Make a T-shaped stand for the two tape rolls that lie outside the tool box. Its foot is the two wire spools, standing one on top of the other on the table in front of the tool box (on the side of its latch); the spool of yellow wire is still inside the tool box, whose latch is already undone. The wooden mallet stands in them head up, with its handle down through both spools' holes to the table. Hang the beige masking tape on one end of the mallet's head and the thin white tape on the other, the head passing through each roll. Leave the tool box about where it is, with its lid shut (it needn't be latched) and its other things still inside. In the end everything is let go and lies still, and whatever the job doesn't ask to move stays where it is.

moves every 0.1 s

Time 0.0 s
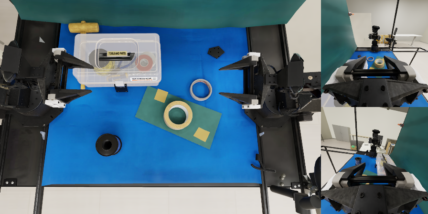C579 R542625295400500501501484599062 L455623295600498499499497400062

R496500501501500498473 L500502497500501502478
R492500502502501496473 L499505494500502503478
R479500507503502491485 L499510487501505507488
R469496509505502488500 L498515481502508511500
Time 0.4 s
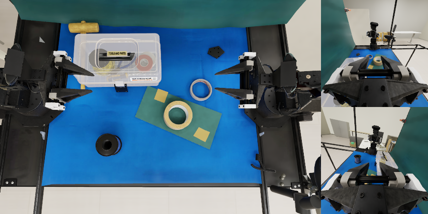C579 R538627296400508502501481598035 L455627292600505495495498400041

R462497512507502486500 L498516478503509514500
R460497512508502486500 L498514477504509514500
R466497511507502488500 L499508482503507511500
R465497511507502489500 L500507482503507511500
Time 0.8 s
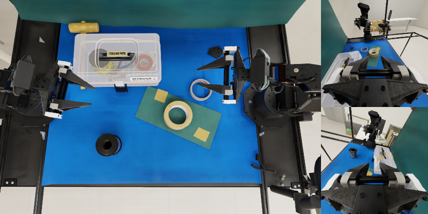C579 R526629300404526506499474596035 L453634285596523485485502401041

R463498511508502488500 L501509482504507512500
R465498511508502489500 L501507482504507511500
R464498511509503490500 L501508483504506511500
R462499512510504490500 L501507483504506512500
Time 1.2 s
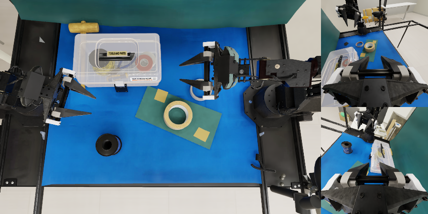C579 R513632305410542513497466594035 L453639279590539479476504403041

R463498510511503491500 L500507484505506511500
R463499507511502492500 L500507484505506511500
R462500507511503492500 L501508484505506511500
R463500507511503493500 L501507484505506511500
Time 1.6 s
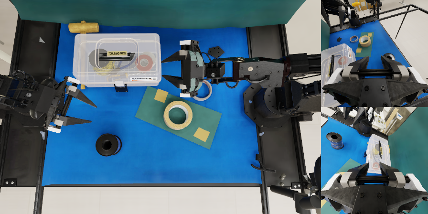C579 R501636309418552523496455589035 L452644274581554476468507406041

R463501507511504494500 L501506484505506511500
R462501507512505494500 L501506483506506511500
R462501507512505495500 L501506484506505511500
R463501507512505496500 L501506483507505512500
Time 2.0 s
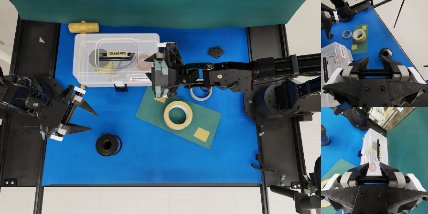C579 R488642313426557535496443582035 L451649269569568476459509409041

R463501507513505497500 L501507483507505512500
R468499506511505499500 L501504485506505510500
R472496504510504500500 L501506484508506511500
R474495505509504501500 L501508482510506513500
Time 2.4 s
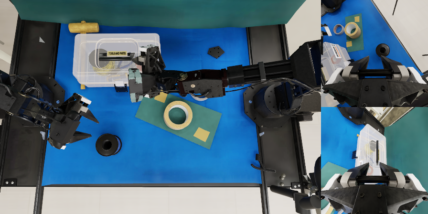C579 R478648316432556547496433575035 L450654264555581479452511413041

R481494506506502502500 L499511478512507515500
R486493506503501503500 L499511478513507515500
R492487505501500505500 L500510479514507514500
R495483503500500505500 L501510478514506514500
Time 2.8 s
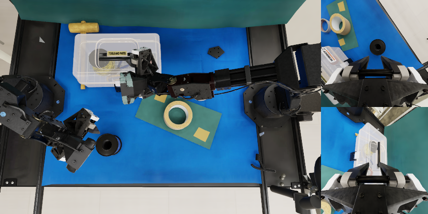C579 R474652317433555549496431572035 L449661256536593491441515421041

R497482502500500504500 L500510478514506513500
R498482502500501504500 L500510479514505512500
R498481501501500504500 L501503486509503507500
R498482501501500504500 L502502488508502506500
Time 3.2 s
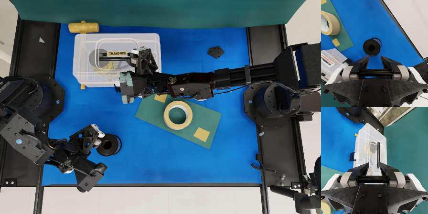C579 R473652317433555550496431572035 L448666251521598505433518428041

R498483501500500504500 L502501489508502505500
R499485501500500503500 L502500488507502504500
R500488501 L502500490505501502500
R501493501 L504500493503500501500
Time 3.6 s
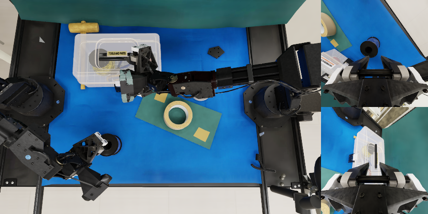C579 R473648317431553550498431572035 L447669248514598514429520432041

R501496501 L504500495
L503498496500499499500
L504498497
L505498498
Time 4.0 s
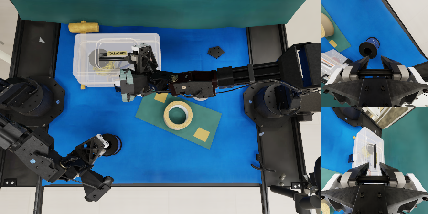C579 R473647317431553550499431572035 L448671247513598516429520433041

L505499498
L504497499
L503496500
L501495500
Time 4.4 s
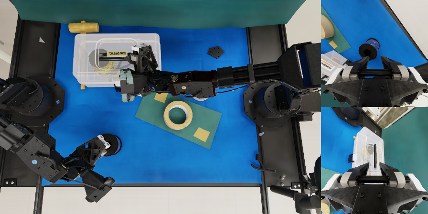C579 R473647318431553550498430572035 L448672247514598515429520433041

L502494501
L502494501
L502495501
L501495501
L501495500
L501496500
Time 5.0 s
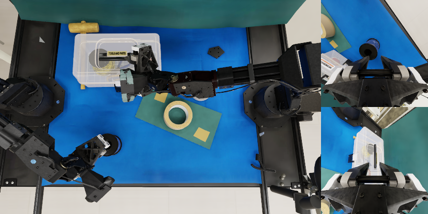C579 R473647318431553550498430572035 L449671247514598515429521432041

L500498500
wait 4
R499502503 L501502501
R498504505 L502505502
R495508510 L502512504
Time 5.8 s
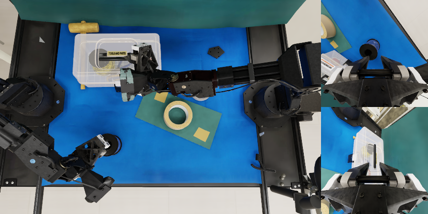C579 R473647318431553550499430572035 L449671246515598514429521432041

R493513513 L502518506
R494514510 L501516506
R493514508 L501516506
R493515507 L501516506
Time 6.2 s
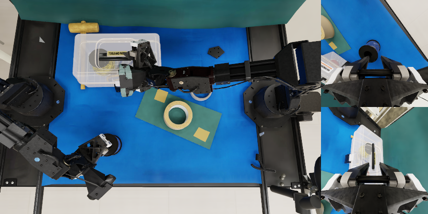C579 R472649322431552550499430571035 L450675247516598513429521432041

R493516507 L501517506
R494514507 L501514505
R495513506 L500514505
R495512505 L500513505
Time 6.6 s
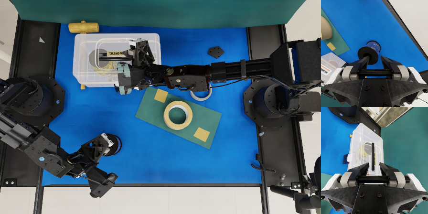C579 R470651324431552550499430571035 L450678247516598513429521432041

R495512504 L500514505
R496512503 L500512505
R497510502 L500510505
R497509501 L499508505
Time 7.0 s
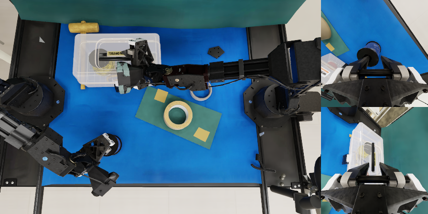C579 R470652325431552550499430571035 L451680248516598513429521432041

R497508501 L499507504
R497508501 L499506504
R498508501 L498506504
R499506501 L499504503
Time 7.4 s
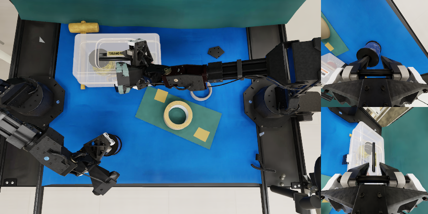C579 R469653325431553550499430572035 L451681248515598514429521432041

R499503500499501500466 L499503502501500501460
R499502499500500500466 L500501501501500501460
R500501500500500500480 L500500501500500500475
R500501500500500500492 L499501500500500501477
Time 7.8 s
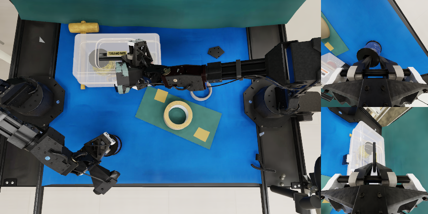C579 R469654325431553550499431572010 L451682249515598514430521432024

R500501500500500500492 L499501500500500501477
R500501500500500500492 L499500499500501501477
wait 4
R500499501499500500492 L499496500
R500496502498500500492 L499490500
R500491506494500500492 L502481503
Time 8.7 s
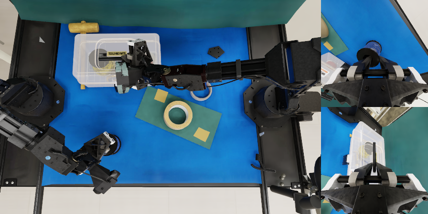C579 R469654325431554549499432573010 L450681250513598516429520433024

R499486509491500500492 L506473504
R499480514488501501492 L517474514498501497490
R500475518487501501492 L525480523498502496490
R500475517490501502492 L522486520498501496490
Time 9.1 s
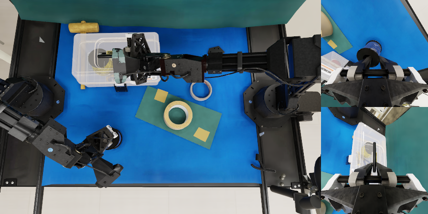C579 R468652327432562540497443582010 L453678256511598517427519434024

R500471520489501503492 L523489522498501496490
R500468523487501503492 L524490524498502496490
R500471519491501503492 L520490518498501496490
R500470519489502504492 L516495513498500496490
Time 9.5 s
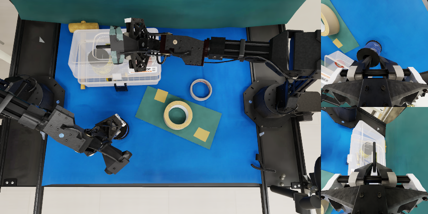C579 R468647333433566534497452588010 L458677264511598516427519434024

R500471520486501503492 L512500507498501496490
R499471525484501503492 L509503502498501497490
R497472525483501504492 L506506502
R497475524482500503492 L503506501
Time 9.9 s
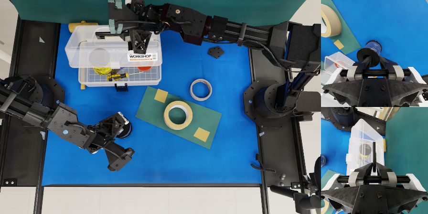C579 R469642341434571523498467594010 L461679265513598514427520434024

R497477525482500503492 L502504500
R497477525483500504491 L503502499
R497479525483500504492 L502502500
R497481517489500504492 L502501500
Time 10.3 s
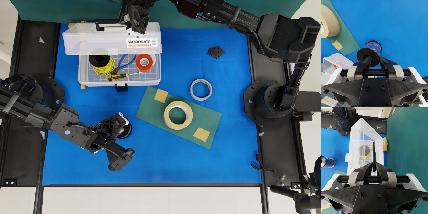C579 R468639351435575507499490599010 L461681265513598514427519435024

R497483515490499504492 L502499500
R497485514491499504492 L503499500
R497485514490499504492 L503498499
R498486508494499504492 L503498499
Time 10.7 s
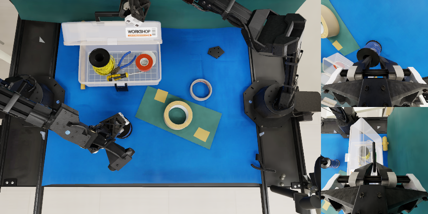C579 R468639357435576499499501600010 L461681265513598514427519435024

R498488506495499504492 L503498499
R498489505495499504492 L503498499
R498490506494499503492 L502498500
R498490506495499503492
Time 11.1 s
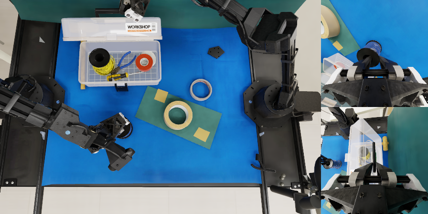C579 R468639360434575495499506600010 L461681265514598514427520435024

R498490503496499503492
R499492502496499503492
R499494501496499502492
R499494501497499502492
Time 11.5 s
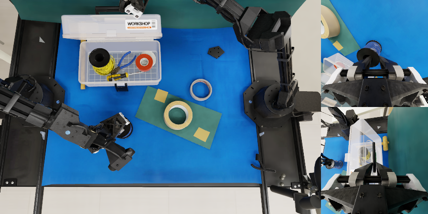C579 R468639362434575492499511599010 L461681265514598514427520435024

R499493500498499502492 L501499500500500499519
R499493498498499502492 L501499500500500499519
R499493497 L500499499500500500515
R499493497
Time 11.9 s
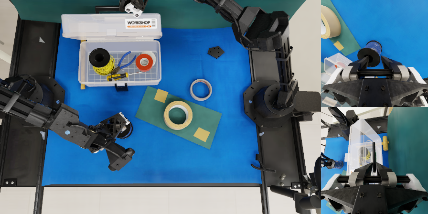C579 R468639362434575491499512599010 L461681266515598514427521435041

R499493497
R499494497
R499495497
R499494498
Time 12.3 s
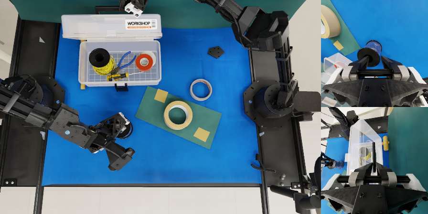C579 R468639362434575490499513599010 L461681266514598514427520435041

R500495498
R499495497
R499494498
R500495499
R500495499
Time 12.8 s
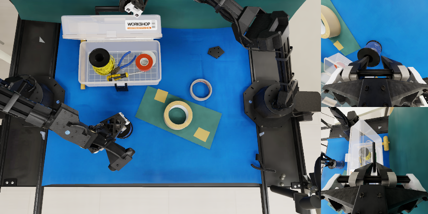C579 R468639362434574489499513599010 L461681265515598514427520435041

R500496499
R500496499
R500496499
R500495500
R501496500
R501496500
R500495500
R500496499
R500496500
R500496500
R500496500 L500497500
R500496500 L499494499
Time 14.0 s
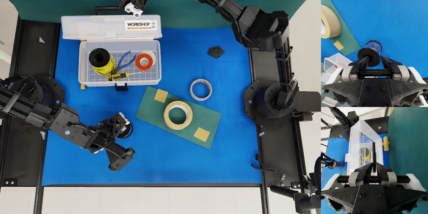C579 R468639362434574489499513599010 L461681265514598514427520435041

R501497501 L499486498
R501497501 L498479496
R500497500 L496471496
R500497500 L493466497
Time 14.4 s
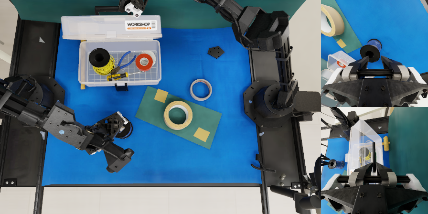C579 R468639362434574489499513599010 L461673265514598515428520434041

L491472510503499502500
R500498500 L489480522506498504500
L488489533507497506500
L488493541508496506500
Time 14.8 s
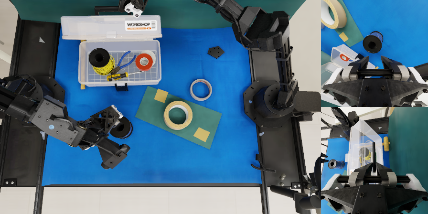C579 R468639361434574489498513599010 L457667270510597520427521435041

L487497545509495507500
L488501532506497506500
L487502531506497506500
L486501536508497507500
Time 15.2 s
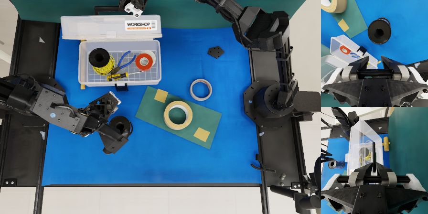C579 R468638361434574489498513599010 L454665283503596529429522433041

L484500544509496508500
L486501535507496506500
L486501534507496506500
L484502537508497508500
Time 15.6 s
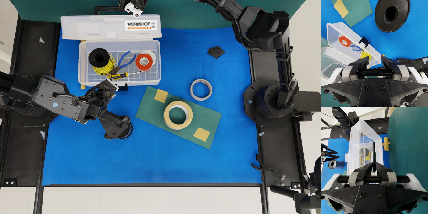C579 R468638361433574489498513599010 L451664295496593537431524432041

L483501543509496508500
L486501534507496507500
L485501534507496507500
L484501537507496508500
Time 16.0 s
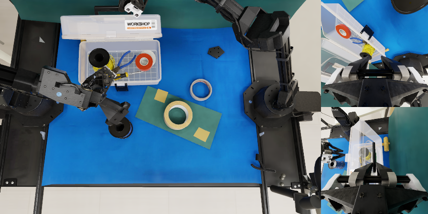C579 R468638361433574490499513599010 L448664306489589544432525431041

L482502541508496508500
L486502529506497506500
L487504524505498506500
L488505523505498506500
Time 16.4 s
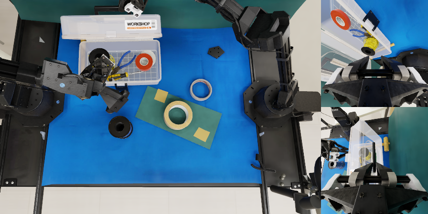C579 R468638361433574490499513599010 L445663316483585550433527431041

L488505524504498506500
L489506517503498505500
L491509512502499504500
L491512510501500504500
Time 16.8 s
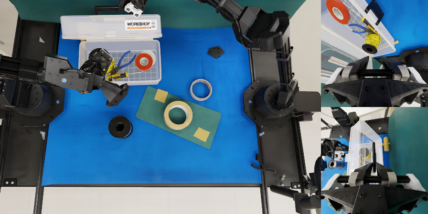C579 R468638361433574489499513599010 L443664321481583552434528430041

L491513510501500504500
L491512510501499504500
L491511509500499504500
L492511508500499503500
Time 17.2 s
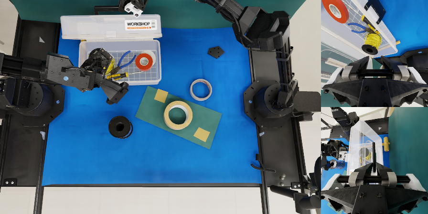C579 R468638361433574489499513599010 L443666323480583552434528430041

L492512508500500503500
L492512508501500504500
L492509506501500504500
L493507504500500503500
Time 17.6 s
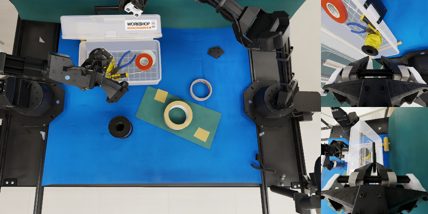C579 R468638361433574489499513599010 L442668325480583552434528431041

L493506503500500503500
L493505503500499503500
L492505503500499504500
L492505502500499504500
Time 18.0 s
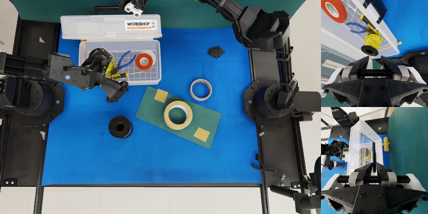C579 R468638361433574489499513599010 L442669325480583552434527430041

L494504502
L497502501
hold
hold
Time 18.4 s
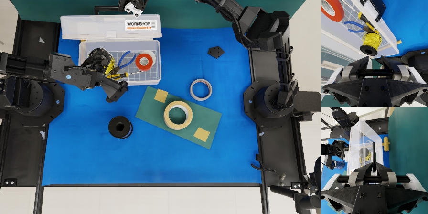C579 R468638361433574489499513599010 L441669325478583552433526430041

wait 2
L498502502
L498503505
L496508509
L495511512
